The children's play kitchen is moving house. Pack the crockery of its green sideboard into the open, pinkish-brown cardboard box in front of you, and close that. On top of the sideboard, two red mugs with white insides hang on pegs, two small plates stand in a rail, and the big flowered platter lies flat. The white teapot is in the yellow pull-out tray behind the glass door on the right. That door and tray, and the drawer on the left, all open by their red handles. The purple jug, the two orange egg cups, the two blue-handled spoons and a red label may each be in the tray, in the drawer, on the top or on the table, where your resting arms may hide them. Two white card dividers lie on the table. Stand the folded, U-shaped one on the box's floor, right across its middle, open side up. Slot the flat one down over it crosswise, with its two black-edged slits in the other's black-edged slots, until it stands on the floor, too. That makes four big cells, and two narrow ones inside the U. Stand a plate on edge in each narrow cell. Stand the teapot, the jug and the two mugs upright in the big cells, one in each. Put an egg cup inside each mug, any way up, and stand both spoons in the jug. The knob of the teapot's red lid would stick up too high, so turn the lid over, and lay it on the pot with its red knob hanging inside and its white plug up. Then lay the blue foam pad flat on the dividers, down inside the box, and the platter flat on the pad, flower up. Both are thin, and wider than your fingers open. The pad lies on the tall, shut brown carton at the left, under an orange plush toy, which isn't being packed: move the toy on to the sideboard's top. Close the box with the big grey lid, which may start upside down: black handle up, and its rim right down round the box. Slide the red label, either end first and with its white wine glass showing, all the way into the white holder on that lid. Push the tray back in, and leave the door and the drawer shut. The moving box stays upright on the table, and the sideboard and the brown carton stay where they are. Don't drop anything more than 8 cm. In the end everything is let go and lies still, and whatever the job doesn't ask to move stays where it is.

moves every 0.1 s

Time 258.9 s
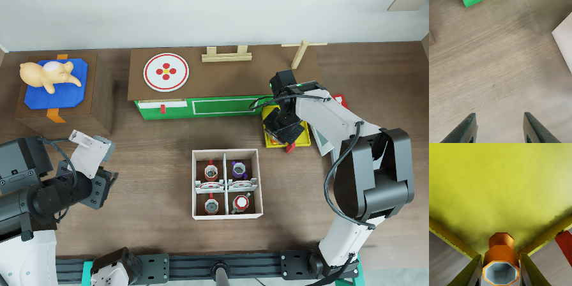C569 R552686327499600500574500432024 L445642288520587545592499461034

R500500500500500500494
R500500500500500500494
R500500500500500500495
R500500500500500500495
R500499500500500500507
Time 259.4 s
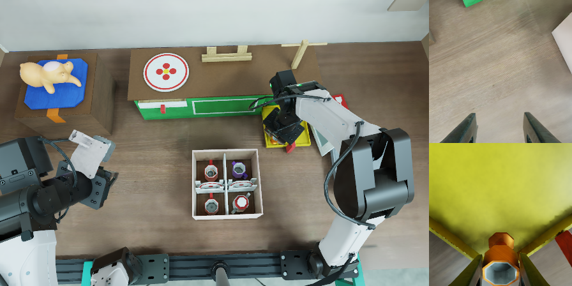C569 R552686327499600500574500432024 L445642288520587545592499461034

hold
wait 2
R500489502504500501500
R500478502507500502500
R500466503507500502500
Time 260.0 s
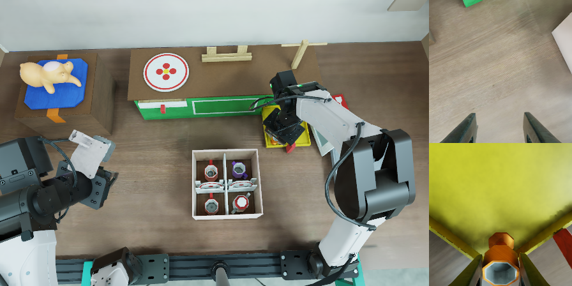C569 R552685326499600500574501432024 L445642288520587545592499461034

R499454505507500502500
R493444503506493501500
R487437504508486501500
R478439495508480502500
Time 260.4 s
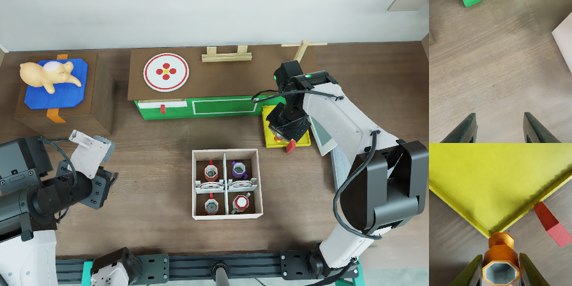C569 R552673324499600499577500436024 L445642288520587545592499461034

R470443487508476502500
R467453480507477502500
R467461478506480502500
R469466478505483502500
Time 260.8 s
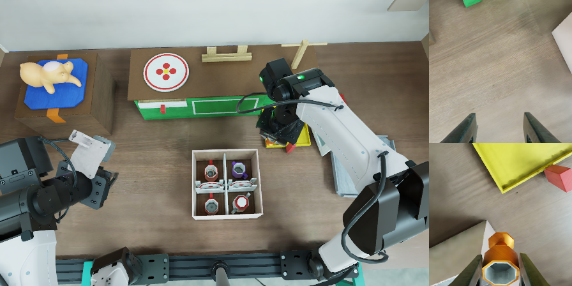C569 R542662316499600499589500454024 L445642288520587545592499461034

R469469477505484502500
R468470476506485502500
R468471474506485503500
R469473473505486503500
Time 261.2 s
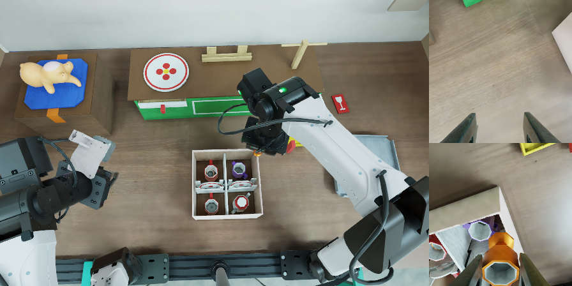C569 R532657306500600498595500469024 L445642288520587545592499461034

R470476471505487502500
R470478471504488502500
R469480470504488502500
R470481471504489503500
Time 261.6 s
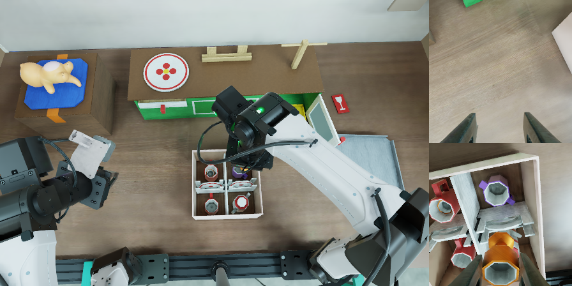C569 R522655296501600497599499484024 L445642288520587545592499461034

R469481471504489503500
R470482471504491504500
R469484471505493504500
R469486470504495504500
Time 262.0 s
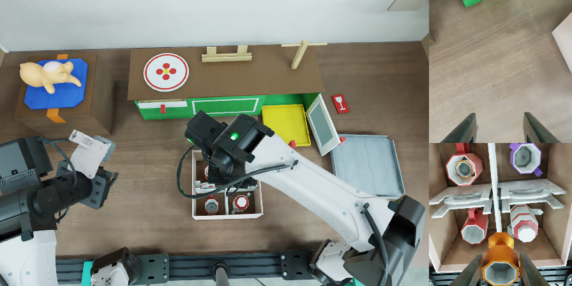C569 R513655286501600497600498494024 L445642288520587545592499461034

R470492472504498504500
R473497477504500504500
R477501481503502503500
R483505484502502502500
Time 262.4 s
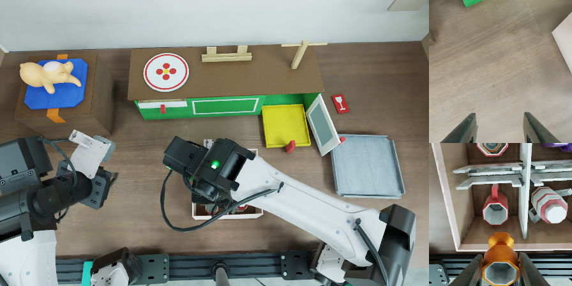C569 R504654277499600499600501498024 L445642288520587545592499461034

R490505489
R496510494
R498512498
R499513498
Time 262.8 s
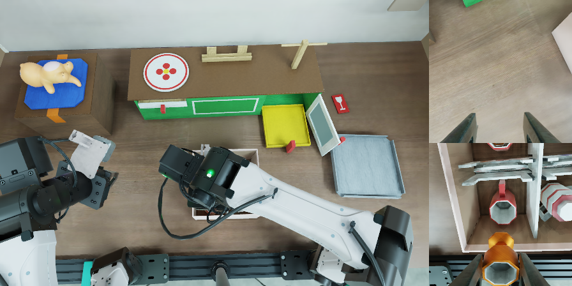C569 R502657275497600499600503495024 L445642288520587545592499461034

R499512498500499498500
R499511498
R499511498
R499510498
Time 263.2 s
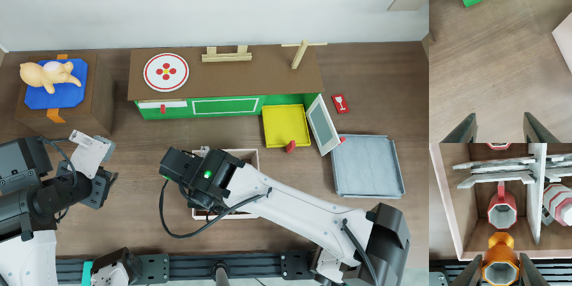C569 R502660275498600499600502495024 L445642288520587545592499461034

R500509498
R499506498
R500504498
R499502498
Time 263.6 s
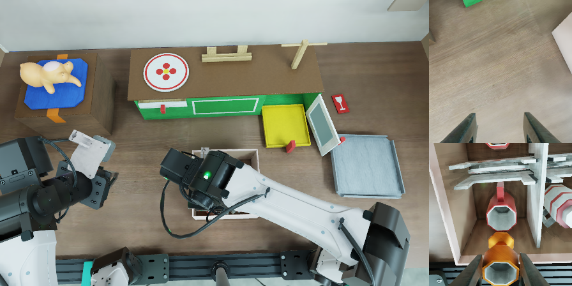C569 R502662275499600499600501495024 L445642288520587545592499461034

R499502498
R499502498
R499502498
R499501498
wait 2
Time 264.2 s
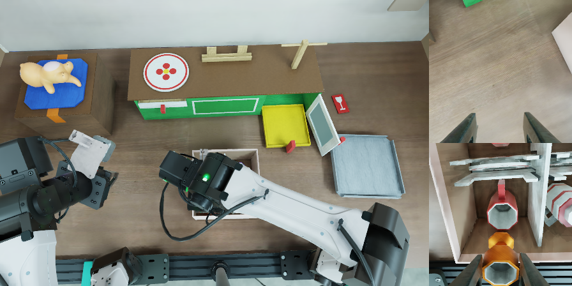C569 R501662274499600499600501496024 L445642288520587545592499461034

hold
hold
R501508502500501498500
R501516503500502498500
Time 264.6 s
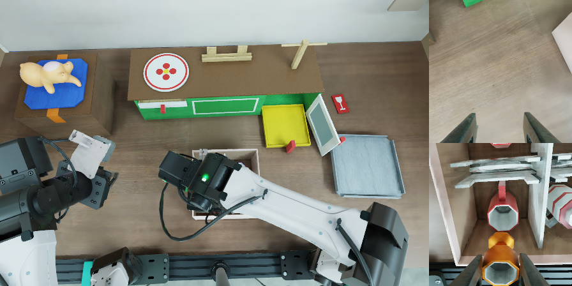C569 R501664275499600499600501496024 L445642288520587545592499461034

R502524502499503498500
R504525501499503498500
R504523500
R503520501
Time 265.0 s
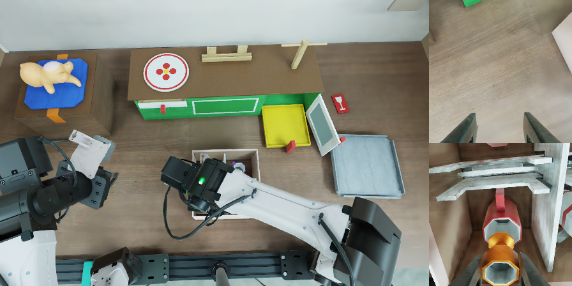C569 R501672275500600499600500494024 L445642288520587545592499461034

R503517501
R503511501
R503508501
R501507502
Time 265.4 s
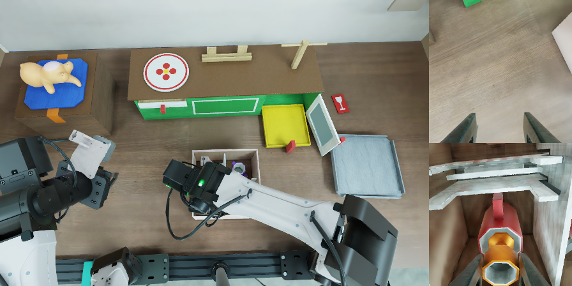C569 R502676274501600499600499494024 L445642288520587545592499461034

R501509502
R501509502
R502509502
R502509502
